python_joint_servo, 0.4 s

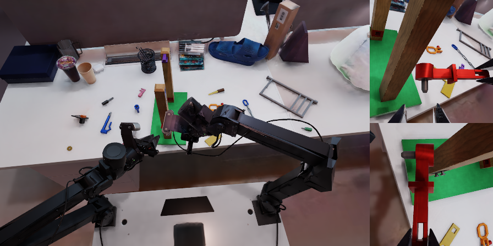R joints 56 82 80 -52 11 -26, 231 -8 204, 44 37 -82, 89 -26 36, 12. L joints -50 37 24 -5 -9 -32, 217 101 190, 73 -61 -32, -42 -76 49, 24. Camera -145 8 863, 52 -3 -85, -8 -100 -2
right.servo_j([0.979, 1.431, 1.392, -0.913, 0.193, -0.459])
right.gripper.move(0.012)
left.servo_j([-0.871, 0.654, 0.425, -0.084, -0.165, -0.567])
left.gripper.move(0.024)

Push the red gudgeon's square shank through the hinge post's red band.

right.servo_j([0.980, 1.426, 1.389, -0.912, 0.198, -0.456])
right.gripper.move(0.000)
left.servo_j([-0.872, 0.698, 0.420, -0.033, -0.168, -0.567])
left.gripper.move(0.023)
